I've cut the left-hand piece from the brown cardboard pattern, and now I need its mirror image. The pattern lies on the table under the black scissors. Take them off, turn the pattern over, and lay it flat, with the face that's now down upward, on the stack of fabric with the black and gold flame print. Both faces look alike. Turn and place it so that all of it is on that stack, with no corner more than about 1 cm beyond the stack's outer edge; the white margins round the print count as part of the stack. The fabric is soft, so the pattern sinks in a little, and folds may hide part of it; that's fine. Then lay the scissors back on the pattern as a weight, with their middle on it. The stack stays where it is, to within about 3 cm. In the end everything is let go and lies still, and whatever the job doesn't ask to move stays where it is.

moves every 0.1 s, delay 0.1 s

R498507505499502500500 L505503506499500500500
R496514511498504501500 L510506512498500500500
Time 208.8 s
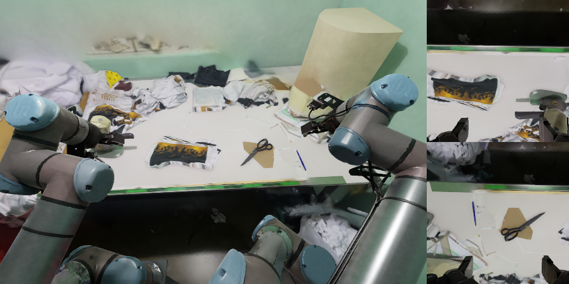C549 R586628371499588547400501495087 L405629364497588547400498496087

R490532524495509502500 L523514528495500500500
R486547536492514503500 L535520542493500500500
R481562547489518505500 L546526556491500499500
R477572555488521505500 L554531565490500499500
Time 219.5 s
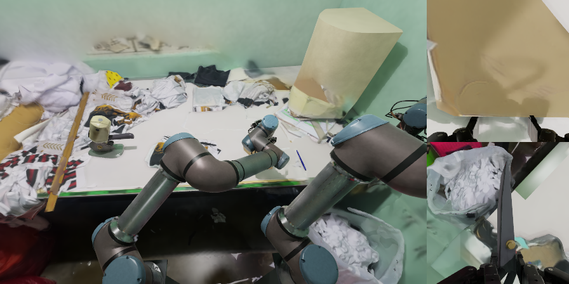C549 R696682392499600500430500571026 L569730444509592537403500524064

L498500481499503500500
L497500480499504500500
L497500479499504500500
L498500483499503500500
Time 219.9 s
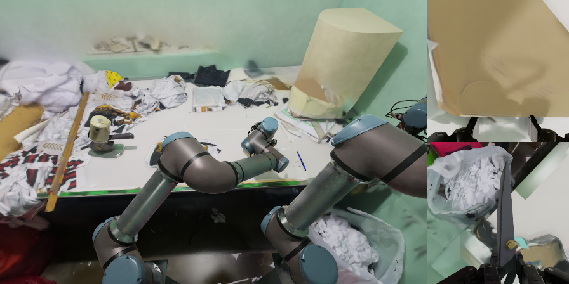C549 R696682392499600500430500571026 L568730440510592537404500527064

L497500482500504500500
L497500480500504500500
L497499484500503501500
L497499482500504501500
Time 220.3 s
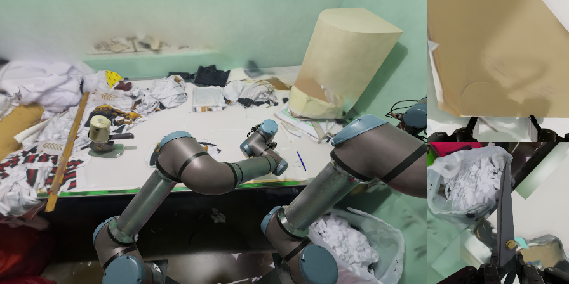C549 R696682392499600500430500571026 L568730436511592536404500529064

L497499481500504500500
L497499484500503500500
L497498482499504500500
L496498480499504500500
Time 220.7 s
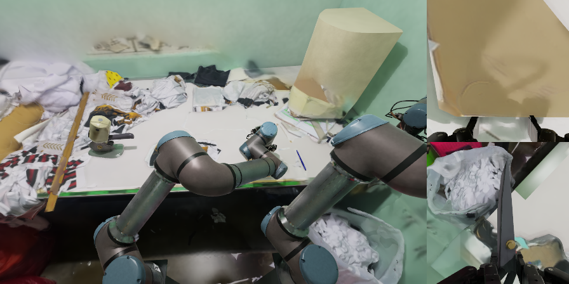C549 R696682392499600500430500571026 L567730433512592536405499531064

L496498480499504500500
L496498479500504500500
L496498479500504500500
L497498484500504500500
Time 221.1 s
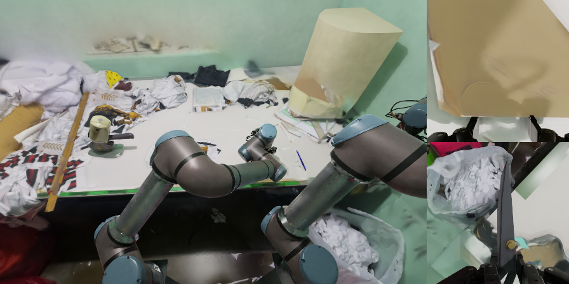C549 R696682392499600500430500571026 L566730428513593535406500535064

L496498482500504500500
L496499481500504500500
L496498485500503500500
L496498483500504500500
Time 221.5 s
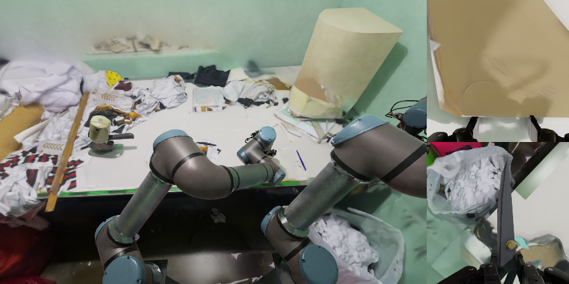C549 R696682392499600500430500571026 L565730424514593535407499537064

L495498482500504500500
L496498485500503500500
L496498483500504500500
L495498482500504500500
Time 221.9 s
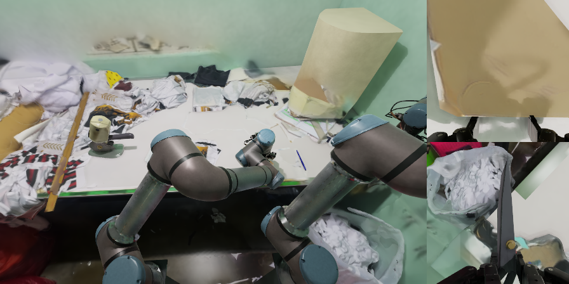C549 R696682392499600500430500571026 L564730420514593535408499540064

L496498485500503500500
L495498483500504500500
L495498482500504500500
L496498485500503500500
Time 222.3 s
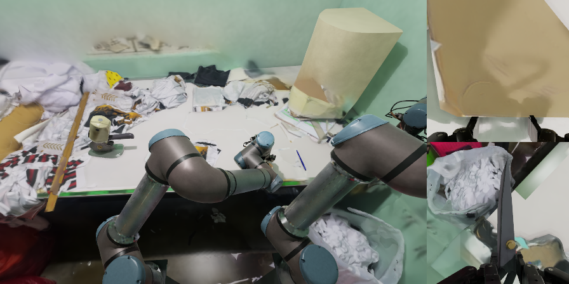C549 R696682392499600500430500571026 L563730416515593534410499543064

L495498484500503499500
L494499482500504499500
L495500486500503499500
L495500484500504500500
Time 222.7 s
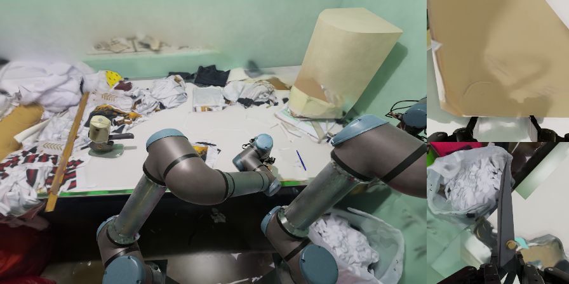C549 R696682392499600500430500571026 L562730412517593534411500545064

L494499482500504500500
L495499485500503500500
L494499483500504500500
L493499482500504500500
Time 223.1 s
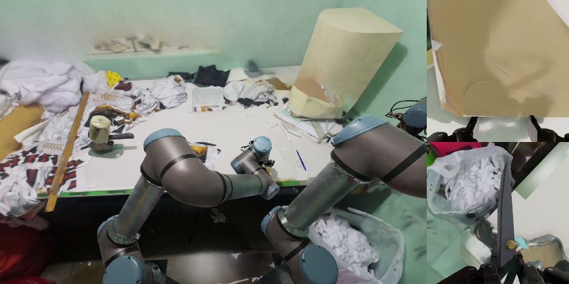C549 R696682392499600500430500571026 L561730408518592534412500547064

L495499485500503500500
L497492490
L499485495
L497470494
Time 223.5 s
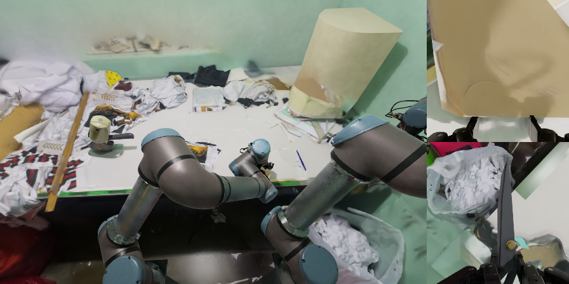C549 R696682392499600500430500571026 L560730405518593533413499549064

L495457491
L491450484
L487447478
L487454478
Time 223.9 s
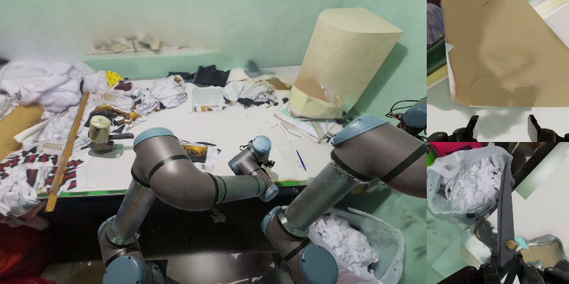C549 R696682392499600500430500571026 L558722403518593533413499550064

L488462480
L492474486
L495484491
L497491495
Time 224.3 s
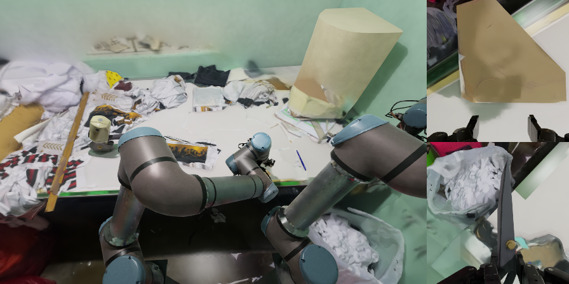C549 R696682392499600500430500571026 L556712398518593533413499550064

L499495498
L500500500
L500500500
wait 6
L499500495503505500478
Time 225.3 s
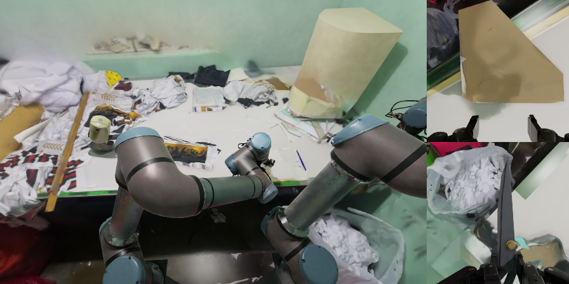C549 R696682392499600500430500571026 L555712397519592533413500550064

L497500490507510500478
L494499477516522500478
L491498466523532500490
L488498455531542500491
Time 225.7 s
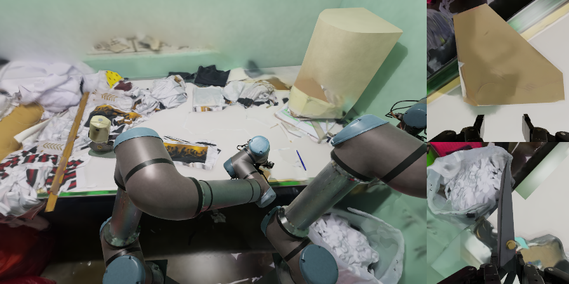C549 R696682392499600500430500571026 L555712394523590538420495559041

L485497448536548500500
L483496441541549501500
L481496437545549502500
L479495433550545503500
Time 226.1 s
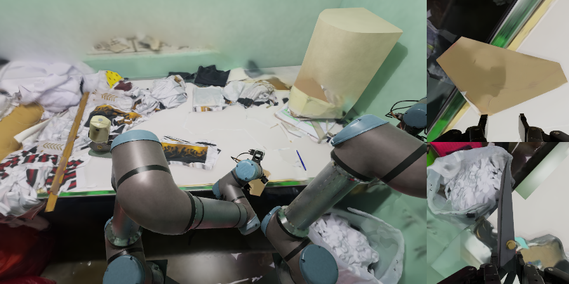C549 R696682392499600500430500571026 L552712381540576551448473581041

L478495430554542504500
L475502434557537506500
L474506438560532507500
L472517448563526508500
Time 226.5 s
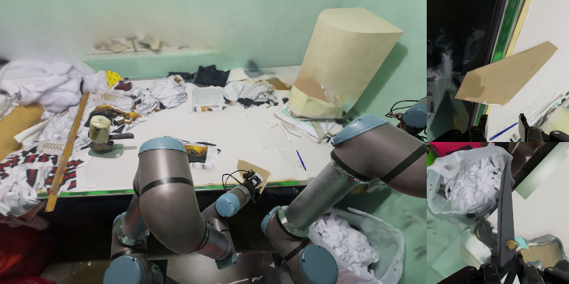C549 R696682392499600500430500571026 L548712365558552563478436574041

L471526456566521509500
L473535467565516509500
L475544474564513509500
L483546487556509508500
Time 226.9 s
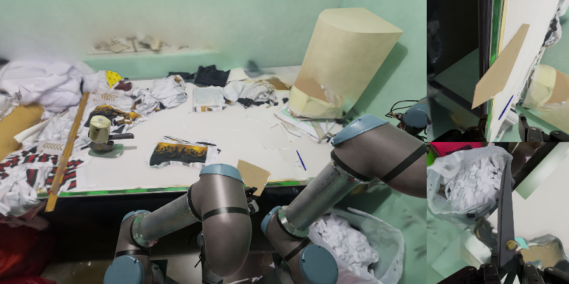C549 R696682392499600500430500571026 L545716356567524570493408539041

L491546498546505506500
L501537511532502504500
L512525519520501503500
L519515525511500502500
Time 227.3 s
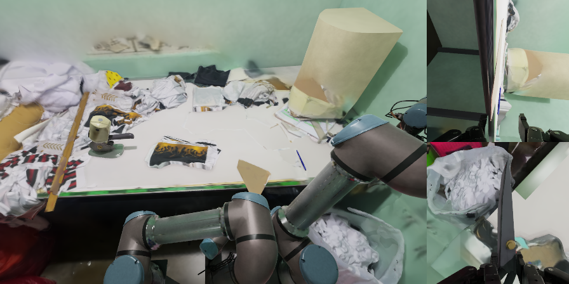C549 R696682392499600500430500571026 L543726356570502571498400505041

L524508528505500501500
L525504527
L524502525
L520500520
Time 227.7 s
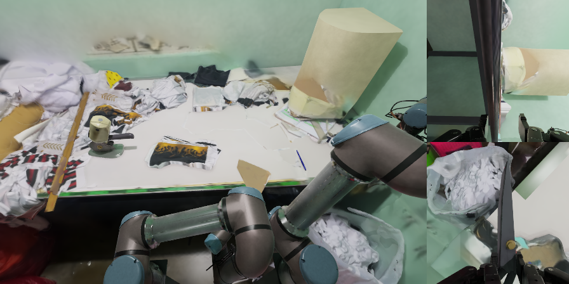C549 R696682392499600500430500571026 L549729363570500571499400500041

L516499515
L510499510
L506499506
L504499504
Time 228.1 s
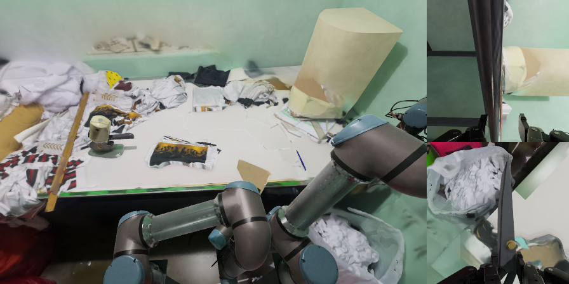C549 R696682392499600500430500571026 L552729366570500572499400500041

L502499502
L502499501
hold
hold
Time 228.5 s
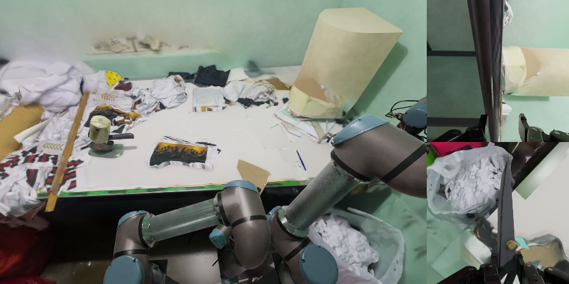C549 R696682392499600500430500571026 L553728366570500571499400500041

hold
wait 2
L499500500501500500460
L499500500500500500460
L499500500500500500460
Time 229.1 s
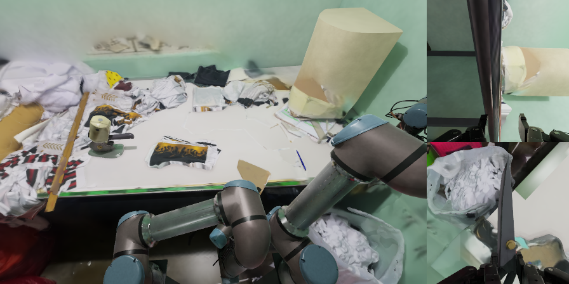C549 R696682392499600500430500571026 L553728366570499571499400500041

hold
L500501500500500500471
L500501500500500500486
hold
